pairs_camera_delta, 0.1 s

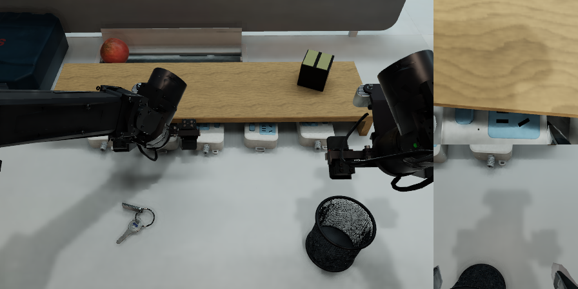R 232 32 565, 0 22 98, 100 -1 1, 87. L -121 -8 765, -7 11 99, 100 -3 7, 87. Camera 607, 0 -64 -77

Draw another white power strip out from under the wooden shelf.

R: position x=+0 y=+0 z=+0 grip=+1 | L: position x=+4 y=-4 z=+3 rotation rx=+0.5 ry=+1.1 rz=-0.2 grip=-25
